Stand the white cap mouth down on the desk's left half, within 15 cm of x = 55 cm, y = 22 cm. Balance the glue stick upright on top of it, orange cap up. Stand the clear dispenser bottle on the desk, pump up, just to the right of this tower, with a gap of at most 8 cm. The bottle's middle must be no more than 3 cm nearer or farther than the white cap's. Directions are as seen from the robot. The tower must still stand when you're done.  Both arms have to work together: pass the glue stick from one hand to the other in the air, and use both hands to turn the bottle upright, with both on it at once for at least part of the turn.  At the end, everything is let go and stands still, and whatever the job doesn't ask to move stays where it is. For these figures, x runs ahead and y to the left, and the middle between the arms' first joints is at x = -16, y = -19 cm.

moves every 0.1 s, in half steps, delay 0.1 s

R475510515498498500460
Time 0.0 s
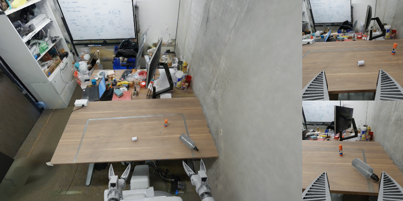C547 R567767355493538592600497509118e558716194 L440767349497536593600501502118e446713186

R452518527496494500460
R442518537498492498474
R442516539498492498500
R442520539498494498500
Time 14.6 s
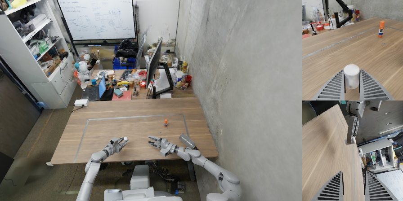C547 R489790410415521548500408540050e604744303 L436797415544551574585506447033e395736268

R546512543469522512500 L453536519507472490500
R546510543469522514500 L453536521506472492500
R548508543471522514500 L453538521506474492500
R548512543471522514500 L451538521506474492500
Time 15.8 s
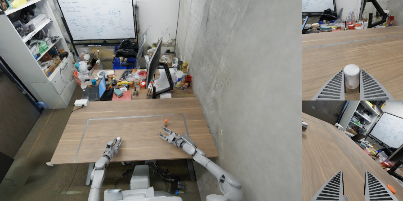C547 R516795435434528570553452570050e603746300 L418810423520541589598500478033e406748265

R542516538475524521500e478516497
R538522532475522523500
R540520534477522523500
R538516536481522521500
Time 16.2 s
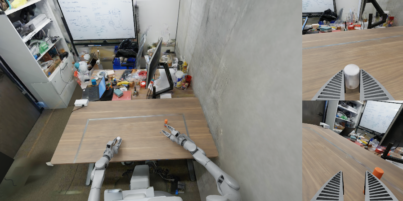C547 R525797443442531575570473566050e600748300 L418810423520541589598500478033e406748265

R530514530483520517500
R527512525487516515500
R515506515491508510500
R511504511494508508500
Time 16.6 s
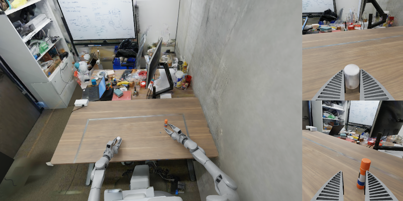C547 R531800449448533579580487559050e597749302 L418810423520541589598500478033e406748265

R511500515494508508500
R511502515494508508500
R511502513494506508500
R511496513496506508500
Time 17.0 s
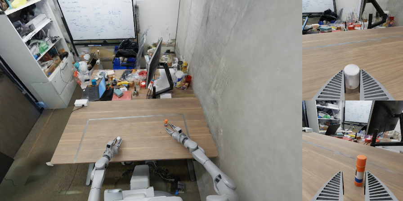C547 R533801451450534580583493555050e596749302 L418810423520541589598500478033e406748265

R509494513496506506500
R507496512496506506500
R507494512496504506500
R505494512498504506500
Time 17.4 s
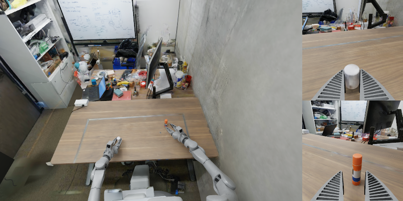C547 R535802452452535580585497552050e595750303 L418810423520541589598500478033e406748265

R502492508
R500492506
R500490506
R500490506
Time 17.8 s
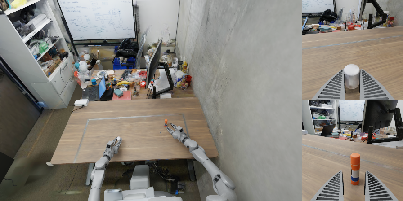C547 R536802453452535581586499551050e594750303 L418810423520541589598500478033e406748265

R500490506
R500490506
R500492504
R498494502
R498496502
R498496502
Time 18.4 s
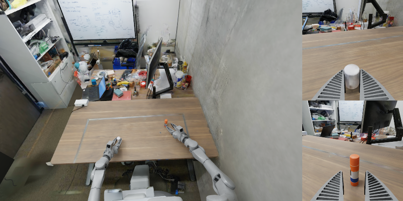C547 R536802453452534581586499551050e594750303 L418810423520541589598500478033e406748265

hold
hold
hold
R489510523 L500518496
R477520549 L500534494
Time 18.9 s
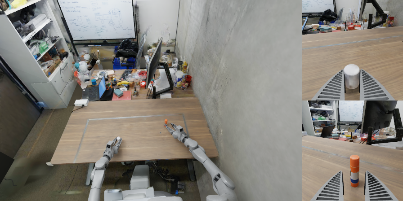C547 R536802454452534581586500551050e592749305 L418810423520541589598500478033e406748265

R469522558 L500536492
R465516556 L500524496
R472508541 L502516498
R479504527 L502514498
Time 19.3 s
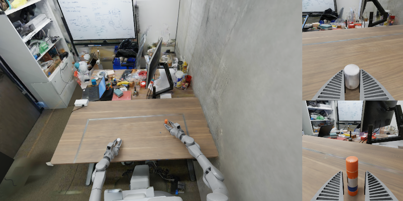C547 R531806464452534581586500550050e580748314 L418815423519541589598500479033e407748266

R487502513500498496470 L504510498500502502525
R492502504500498496470 L504506498500502502525
R498504498500500498485 L502504498498502502517
R498508496498500498493 L502504498
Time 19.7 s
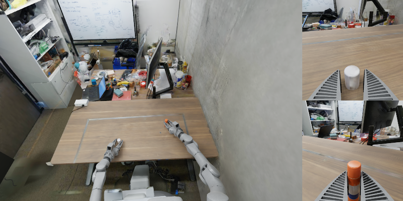C547 R529805467452534581586500551028e576746318 L418816423519540589598500479054e407749266

R500508496498500498493 L502506496
R504512496498500498493 L502504498
R502508496 L502504498
R498506498
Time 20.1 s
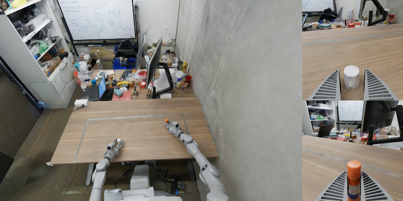C547 R529806467452534581586500551028e576746318 L418816423520541589598500478056e407749266

R498504498
R498478498 L499474490
R498452496 L497450482
R487446489500494500490 L495442478500502498500
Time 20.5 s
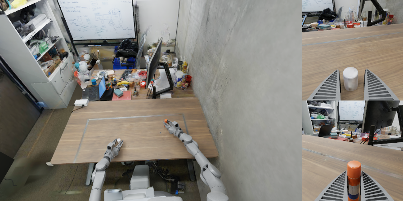C547 R528803467452535581586499551028e578746317 L418813422520541589597501478056e406748265

R475460479500490500490 L501446474
R459470472500486502490 L519454475502512498496
R450474465498484502504 L535464474502520498500
R446478463498482502500 L547468481504524498500
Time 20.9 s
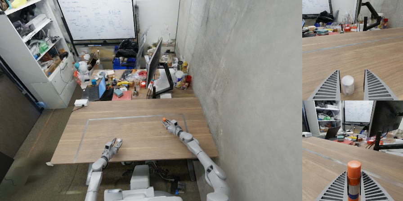C547 R522795462447535577582498558028e585746315 L421803417526541588596500472054e403745259

R446480463498482502490 L555468487506526496500
R446480465498482500490 L560474493506526496500
R444476465500482500490e498502498 L560474501506524496500
R444472467500482502504e494502500 L562474509506520496500
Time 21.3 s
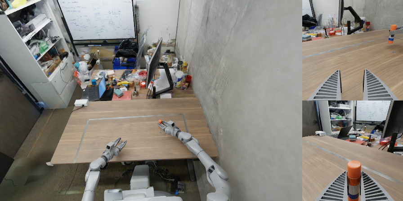C547 R512792455438536569574499567028e587746314 L433798414542538582589499455053e400742261

R442482463500482502500 L559476513506520496500
R442486463500482502490 L561480517506518496500
R440484463500482502490 L557480523506516498500
R440478467502480502490 L559482523508516498500
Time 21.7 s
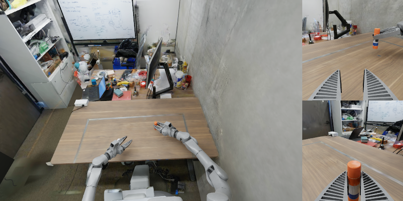C547 R501790447429536561565500576028e586746315 L446795416554535576582498442053e400742267

R440478467502480500504 L559480525508516498500
R443478471502482502500 L561482527506514496500
R440478469502482502490 L560482529506514496500
R445482471502482502490 L555486529506512496500
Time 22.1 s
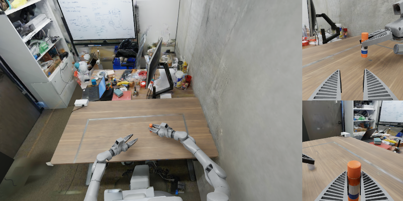C547 R489788440422536551555500584028e584745316 L459794419563531571575499433053e402743275

R453480477504484502490 L545486526506510498500
R463482484504488502504 L537486522506508498500
R476484491502494502500 L519488515
R490486499502498502490 L515492513
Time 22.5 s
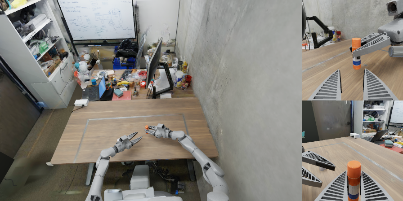C547 R481787435417535544547500588028e582745318 L467793423568529567570500429053e405743283

R496490502 L520494509502504498500
R498492502 L519496511
R498492502500500500504 L513494511502504500500
R498492502 L514494509
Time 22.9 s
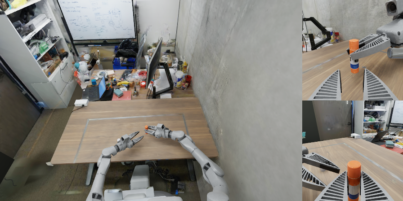C547 R480786434417535543546500589028e582745318 L471793425570528565568500427053e406743286

R500494504500500500490 L510492509e510506509
R502496504 L512494507502502498500
L512496505
R498496500500500502504 L510496507502502498500
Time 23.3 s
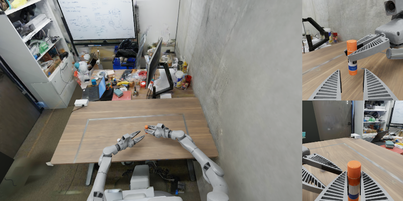C547 R480786435417535543546500589028e582744318 L473792426571528564567500426053e407744287

L506496504
R500498500500500500490 L502496504
L502496502
hold
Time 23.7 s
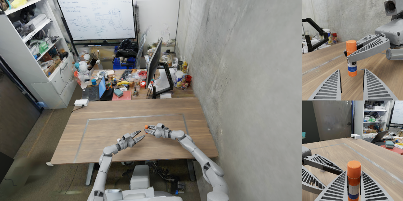C547 R480785435417535543546500589028e582744318 L474792426572527564566500425053e408744288

R500500500500500500504
hold
R500500500500500500490 L523508519498500502500
L542518536496500502500
